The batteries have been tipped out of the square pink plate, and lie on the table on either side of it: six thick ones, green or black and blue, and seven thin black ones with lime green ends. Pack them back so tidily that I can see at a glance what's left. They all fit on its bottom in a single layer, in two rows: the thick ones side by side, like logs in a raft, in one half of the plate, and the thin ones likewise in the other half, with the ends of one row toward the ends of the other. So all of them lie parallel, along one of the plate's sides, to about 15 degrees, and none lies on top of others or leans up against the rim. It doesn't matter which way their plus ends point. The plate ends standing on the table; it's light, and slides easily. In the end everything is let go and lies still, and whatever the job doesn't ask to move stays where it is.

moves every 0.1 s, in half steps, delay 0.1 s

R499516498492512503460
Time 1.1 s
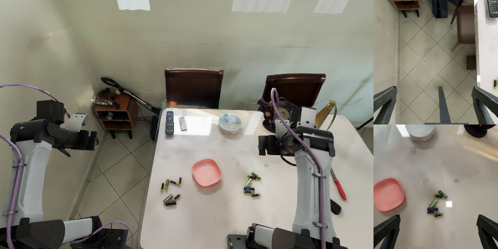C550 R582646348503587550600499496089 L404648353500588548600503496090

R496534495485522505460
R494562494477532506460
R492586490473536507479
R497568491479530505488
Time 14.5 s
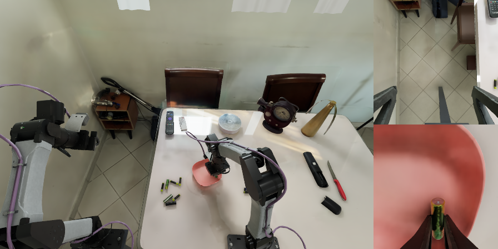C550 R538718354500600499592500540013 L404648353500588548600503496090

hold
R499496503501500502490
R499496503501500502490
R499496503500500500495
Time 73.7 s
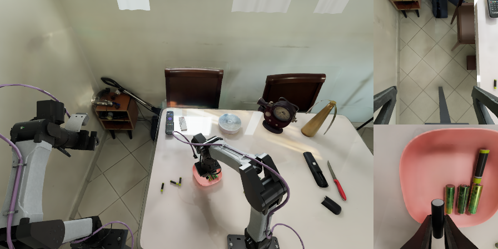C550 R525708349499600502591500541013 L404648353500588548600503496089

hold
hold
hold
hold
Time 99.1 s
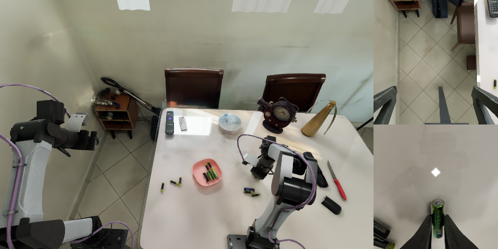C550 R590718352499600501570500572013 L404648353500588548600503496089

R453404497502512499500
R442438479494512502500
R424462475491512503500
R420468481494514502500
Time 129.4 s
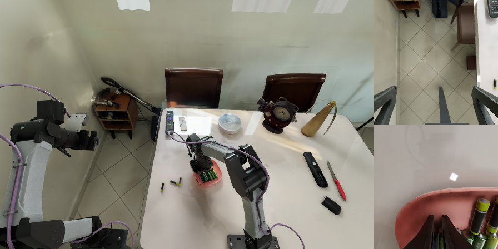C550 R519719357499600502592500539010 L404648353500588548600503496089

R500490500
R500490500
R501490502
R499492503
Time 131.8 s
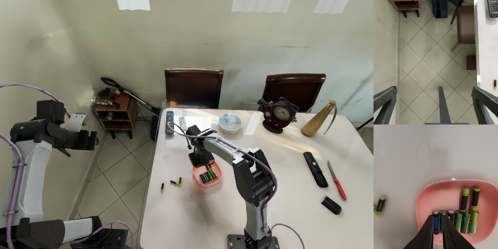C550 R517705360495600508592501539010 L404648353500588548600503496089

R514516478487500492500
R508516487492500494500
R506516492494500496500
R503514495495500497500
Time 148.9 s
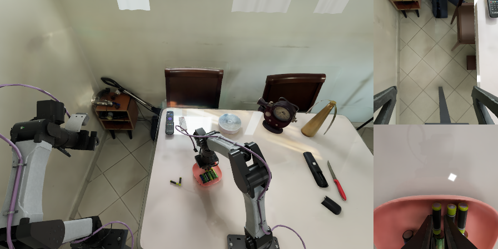C550 R525717363499600502592500539012 L404648353500588548600503496089

R499464511508500504500
R499432509508498504500
R500404506508498504500
R482406491504484501500
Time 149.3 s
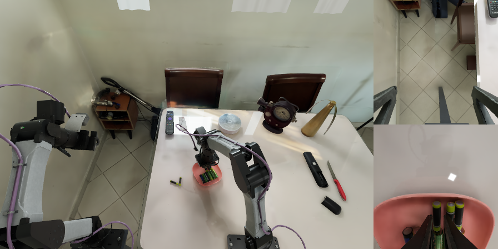C550 R526714364499600502592500539012 L404648353500588548600503496089

R467426471499468498500
R448462452495458497500
R431484439494454496500
R437490450497462497500
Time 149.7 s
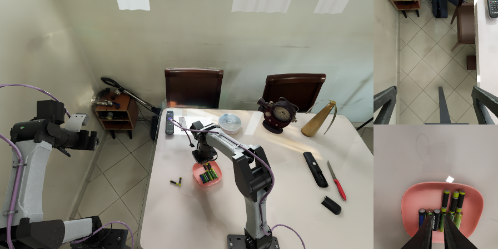C550 R520704362498600503586500551012 L404648353500588548600503496089

R435490459500464500514
R433492464500464500514
R440496467500466500507
R432506462500464500500
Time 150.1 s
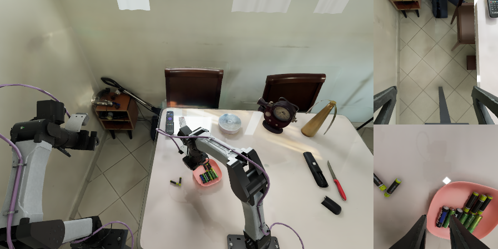C550 R509702355498600502575500566026 L404648353500588548600503496089

R431520458497462499500
R438528462497466497500
R434530461497464497500
R430528460499464498500
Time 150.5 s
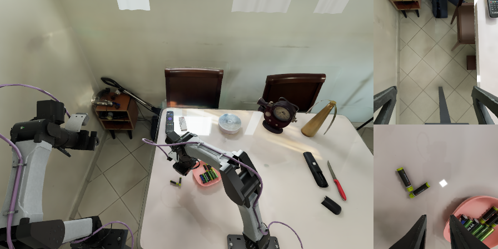C550 R498704349498600502561500579026 L404648353500588548600503496089

R434524467500468500500
R440534467500464500500
R451540474500464500500
R460542482500466500500
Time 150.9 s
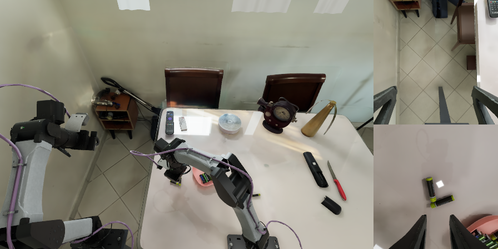C550 R489707343498600501547500588026 L404648353500588548600503496089

R472544491500476500500
R480542498503486501500
R486538503503492503500
R492538501
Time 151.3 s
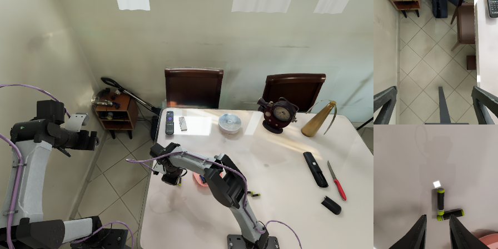C550 R486711342498600500537500593026 L404648353500588548600503496089

R499538496
R503538497497498497500
R506538498
R508538499497500497500
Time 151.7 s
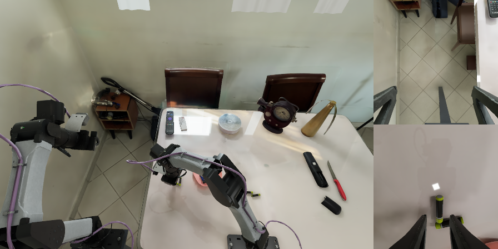C550 R485714343497600502536500593026 L404648353500588548600503496089

R509536501
R508532499
R508530499
R508526497
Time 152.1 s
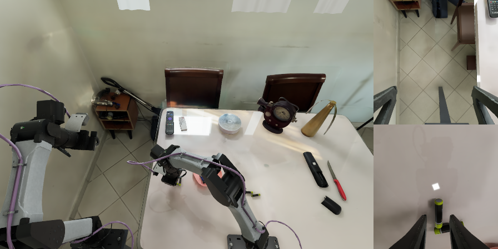C550 R485716343496600502536500593026 L404648353500588548600503496089

R509526495
R509524495
R509524495
R509520495
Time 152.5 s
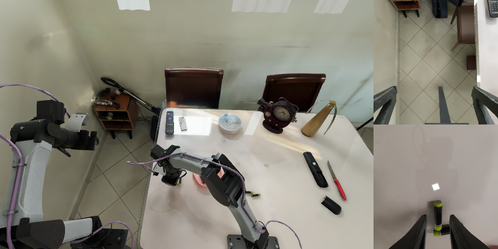C550 R485717343497600502536500593026 L404648353500588548600503496089

R506514498
R502504499
hold
hold
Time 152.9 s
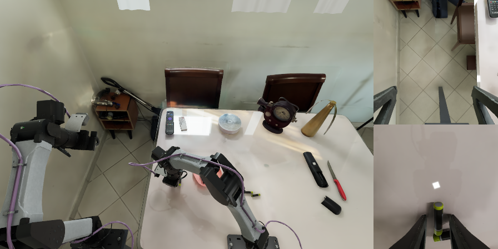C550 R486719343498600501536500593026 L404648353500588548600503496089

hold
R499498498500502500481
R499498498500502500481
R499498498500502500491
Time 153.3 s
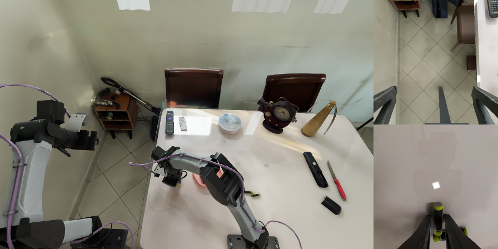C550 R486719343498600501536500593013 L404648353500588548600503496089

hold
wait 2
R494480502503502503500
R489460506504502505500
R491428505504500505500
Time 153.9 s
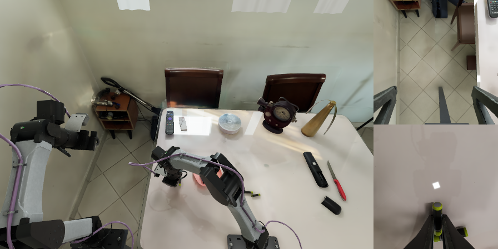C550 R486719343498600501536500593009 L404648353500588548600503496089

R493398504504500505500
R512394511503514503500
R536402513501530502500
R565420523500542500500
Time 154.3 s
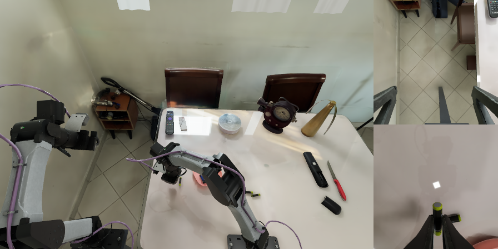C550 R486711344498600501539500592009 L404648353500588548600503496089

R579434534500548500500
R562450528503536501500
R565460523503536501500
R567468524503538501500
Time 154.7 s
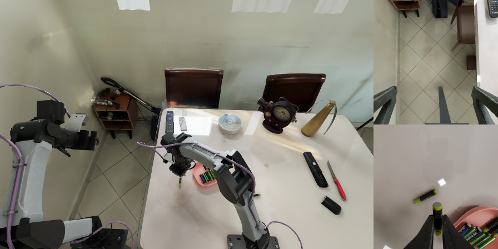C550 R497705349499600500558501581009 L404648353500588548600503496089

R551470519503530503500
R558468529505534503500
R564470533506538504500
R549470526506530504500
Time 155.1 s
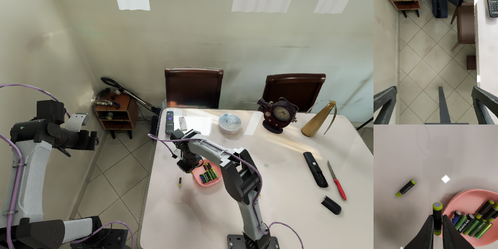C550 R506705353500600499571501570009 L404648353500588548600503496089

R555472530508532504500
R549472532509532503500
R548472528508530504500
R544474530509534503500
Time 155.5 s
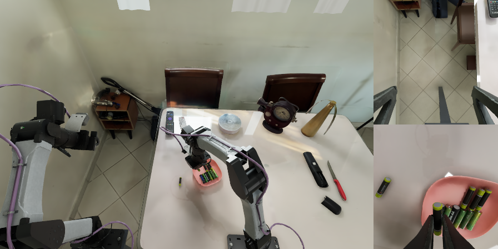C550 R515705357501600498582501557009 L404648353500588548600503496089

R537478528509534503500
R528478520509530503500
R516484516509520503500
R508490512509512503500
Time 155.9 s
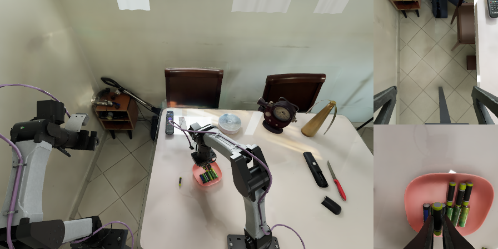C550 R521705360501600498590500543009 L404648353500588548600503496089

R501492510509506503500
R499492511510504505500
R498488511510502505500
R499492511509502503500
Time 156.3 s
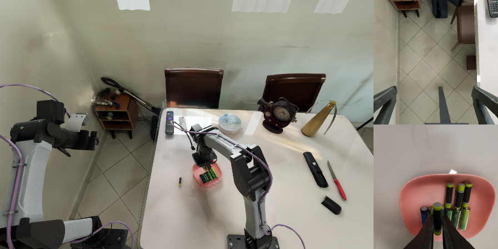C550 R522708360500600498592500540009 L404648353500588548600503496089

R499492511509502503500
R499490511509502503500
R499486511508502504500
R499482511508500504500
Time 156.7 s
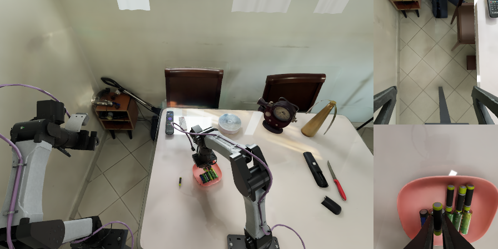C550 R522709360500600499592501540009 L404648353500588548600503496089

R499482511507500502500
R499482509507500502500
R499480509507500502500
R501482508507500502500
R501482508507500502500
R501484508507500502500
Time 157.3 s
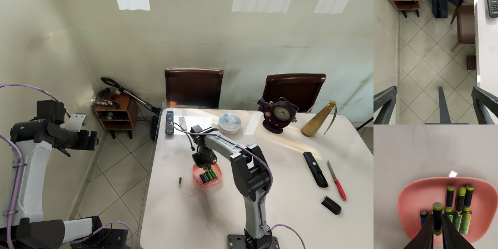C550 R522709360499600500592501540009 L404648353500588548600503496089

R501492504
hold
hold
R501504497
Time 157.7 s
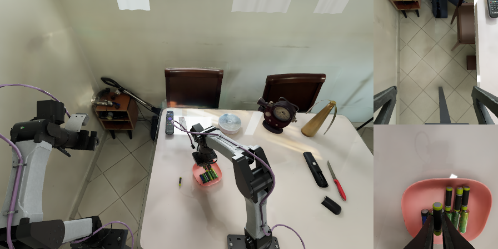C550 R522707361498600503592501540009 L404648353500588548600503496089

R501504497
R501504497
R501504497
hold
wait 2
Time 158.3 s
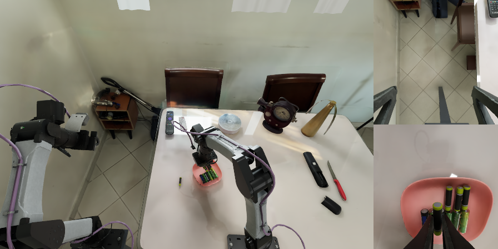C550 R522707361498600502592501540009 L404648353500588548600503496089

R500518500
R500532500
R500540500
R499534503
R497534505
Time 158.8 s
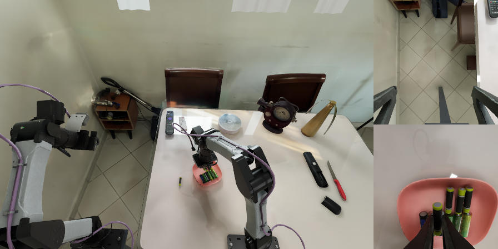C550 R522710360498600502592501540009 L404648353500588548600503496089

R497534505
R499538503
R500540500
R501540497494500496500
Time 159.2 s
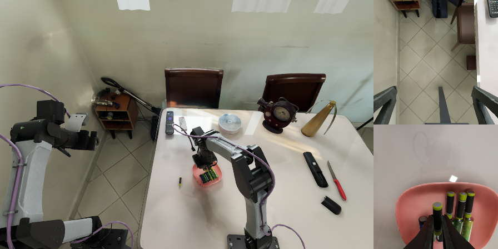C550 R522711361497600504592501540009 L404648353500588548600503496089

R501540496494500496500
R501538497494500496500
R503534495494500496500
R503530495494500496500
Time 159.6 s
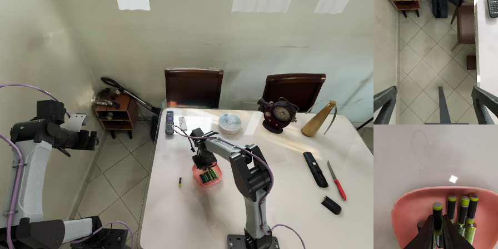C550 R522714361497600504592501540009 L404648353500588548600503496089

R503526495494500496500
R503526495494500496500
R503526495494500496500
R503522495
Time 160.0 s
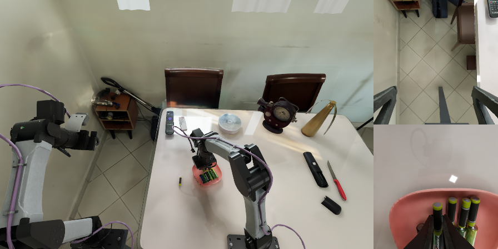C550 R522715361498600503592501540009 L404648353500588548600503496089

R501512497
hold
hold
hold
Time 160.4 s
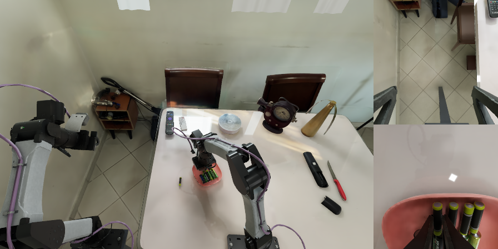C550 R522717361499600502592500540009 L404648353500588548600503496089

R500500500500500500504
hold
hold
hold
hold
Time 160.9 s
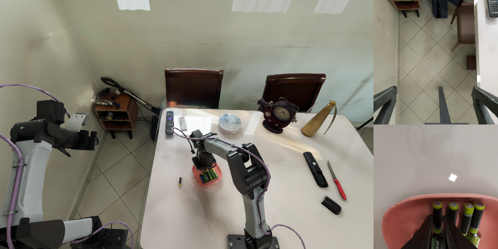C550 R522717361499600502592500540012 L404648353500588548600503496089

hold
R503500501
R507500502
R509500503
R512500504
R510480509503500503500
R503462514506500504500
R501430510506498504500
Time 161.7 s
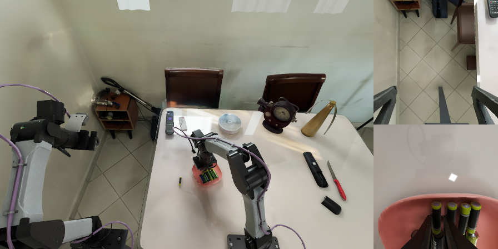C550 R523718361499600502592500539012 L404648353500588548600503496089

R499400509506498504500
R478394491503510503500
R456400470501524502500
R463428466498524501500
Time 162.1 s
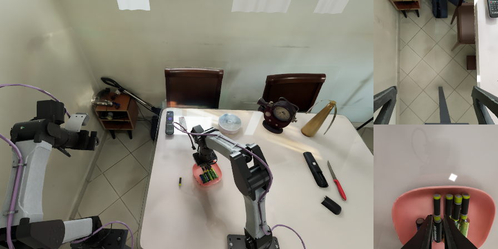C550 R522710362499600503593500536012 L404648353500588548600503496089

R449454454498524501500
R444464453499528503500
R430466454501532504500
R442466467504526505500
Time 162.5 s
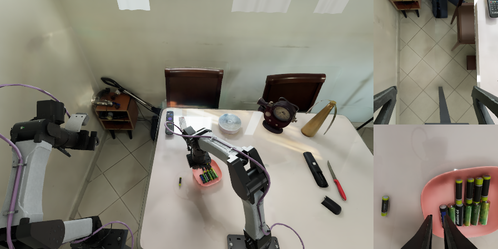C550 R514706356501600500596500527012 L404648353500588548600503496089

R439466468504528505514
R436470467504530505514
R428472463504532505507
R439478468501526504500
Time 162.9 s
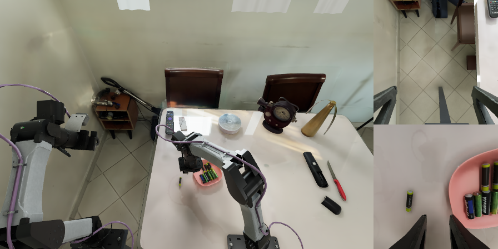C550 R504704350500600501599500515026 L404648353500588548600503496089

R450486470501528502500
R460494475498532501500
R463498477498532501500
R468496481498526501500
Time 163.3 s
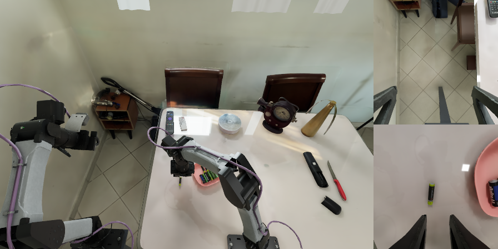C550 R497703345499600503600501505026 L404648353500588548600503496089

R479502488498516501500
R491506497501510502500
R494510502501506502500
R494514502
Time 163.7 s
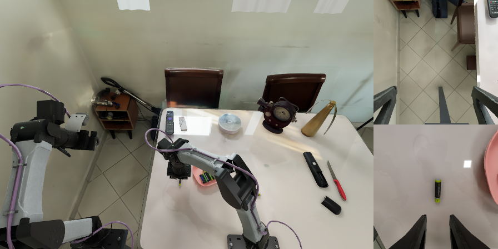C550 R493705343500600502600500495026 L404648353500588548600503496089

R501516504
R504518505498504501500
R507516508
R504512507
